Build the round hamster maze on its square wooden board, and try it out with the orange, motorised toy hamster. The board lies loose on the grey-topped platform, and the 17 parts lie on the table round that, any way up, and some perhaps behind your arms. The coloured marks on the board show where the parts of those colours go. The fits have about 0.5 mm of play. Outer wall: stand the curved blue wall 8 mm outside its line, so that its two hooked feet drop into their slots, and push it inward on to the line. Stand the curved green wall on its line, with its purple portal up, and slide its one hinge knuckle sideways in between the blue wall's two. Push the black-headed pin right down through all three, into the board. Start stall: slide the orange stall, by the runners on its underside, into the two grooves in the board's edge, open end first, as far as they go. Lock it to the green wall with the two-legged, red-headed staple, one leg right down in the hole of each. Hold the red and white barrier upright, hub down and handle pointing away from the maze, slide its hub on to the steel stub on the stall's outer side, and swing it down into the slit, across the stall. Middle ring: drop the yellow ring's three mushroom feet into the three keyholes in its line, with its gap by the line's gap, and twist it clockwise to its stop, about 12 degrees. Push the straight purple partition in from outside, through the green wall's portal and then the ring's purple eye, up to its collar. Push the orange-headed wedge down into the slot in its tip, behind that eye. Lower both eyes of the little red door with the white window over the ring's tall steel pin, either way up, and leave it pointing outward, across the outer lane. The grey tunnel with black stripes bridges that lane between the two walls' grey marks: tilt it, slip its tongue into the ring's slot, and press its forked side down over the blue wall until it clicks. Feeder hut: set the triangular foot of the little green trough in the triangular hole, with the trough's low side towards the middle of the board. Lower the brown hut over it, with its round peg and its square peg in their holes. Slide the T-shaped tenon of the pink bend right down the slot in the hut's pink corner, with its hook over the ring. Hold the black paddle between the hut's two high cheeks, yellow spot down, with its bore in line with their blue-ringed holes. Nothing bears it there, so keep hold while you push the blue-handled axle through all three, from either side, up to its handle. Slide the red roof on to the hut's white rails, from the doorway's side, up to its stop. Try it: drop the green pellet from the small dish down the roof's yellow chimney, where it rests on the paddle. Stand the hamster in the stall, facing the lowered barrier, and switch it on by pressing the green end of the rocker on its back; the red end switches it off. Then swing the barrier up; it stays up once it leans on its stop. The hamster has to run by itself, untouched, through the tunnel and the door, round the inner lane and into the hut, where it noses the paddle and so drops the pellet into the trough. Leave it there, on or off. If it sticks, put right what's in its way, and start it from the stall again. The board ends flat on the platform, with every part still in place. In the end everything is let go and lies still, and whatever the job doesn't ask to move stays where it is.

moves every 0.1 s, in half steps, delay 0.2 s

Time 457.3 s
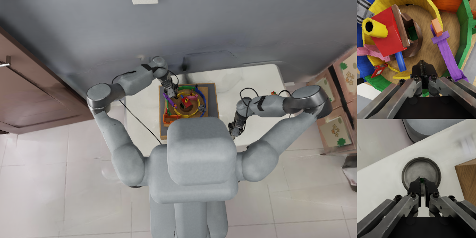C572 R588827323491597476405499533009e632676320 L499799378528595484409522466000e416699331

R469408558507522499500
R466404556506522501500
R464402555506520501500
R460406555504520500500
R453410554504522500500
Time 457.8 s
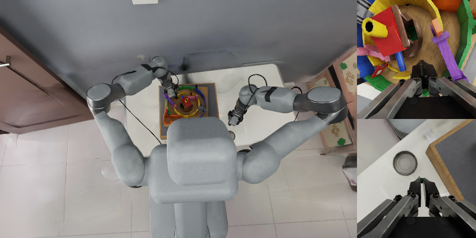C572 R581804336487597481414498552009e635664313 L499799378528595484409522466000e416699331

R443418555505522498500
R435424555503520499500
R436444549502514501500
R443464548503514499500
R445472540501514498500
